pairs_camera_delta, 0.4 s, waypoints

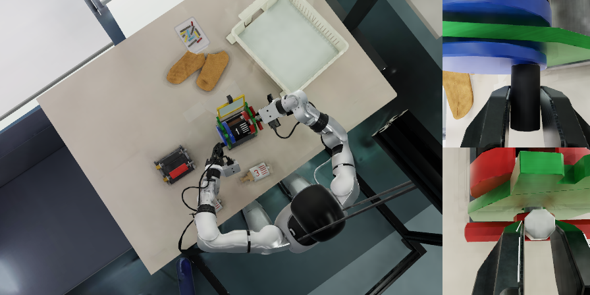R 132 -106 1382, -63 26 73, -46 -89 -7, 13. L -6 -1 1413, 19 -82 54, 25 57 78, 17. Camera 1474, 0 -13 -99

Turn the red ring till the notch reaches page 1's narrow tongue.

R: position x=-2 y=+2 z=-3 rotation rx=-0.1 ry=-0.6 rz=-0.6 grip=+21 | L: position x=+1 y=+0 z=-1 rotation rx=-1.8 ry=-0.2 rz=+0.3 grip=-6
